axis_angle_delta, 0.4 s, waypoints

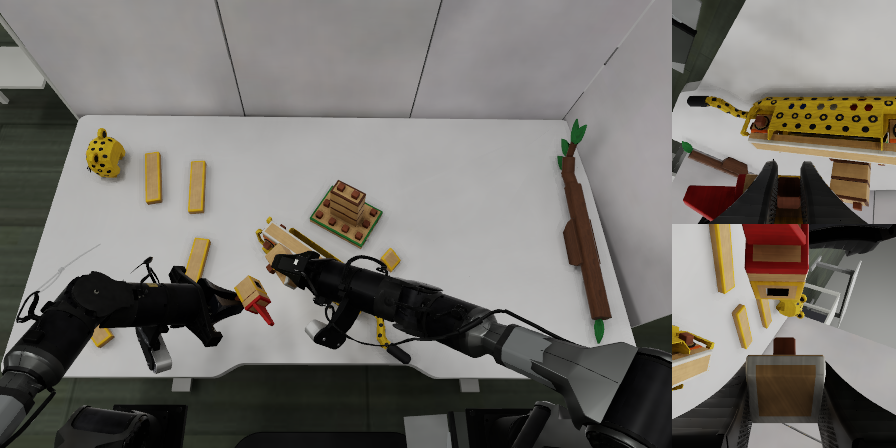R 236 67 215, 39 84 -39, -3 44 90, 31. L 186 153 175, 22 -64 -74, 78 57 -25, 12. Camera 4 -2 856, 43 -1 -90, 2 -100 2

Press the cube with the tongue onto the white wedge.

right position: -0.1 0.2 0.1; rotation: 0.95 0.33 0.01 0.8; gripper: 0.0
left position: 0.2 0.0 0.1; rotation: -0.13 -0.72 0.68 0.8; gripper: 0.0
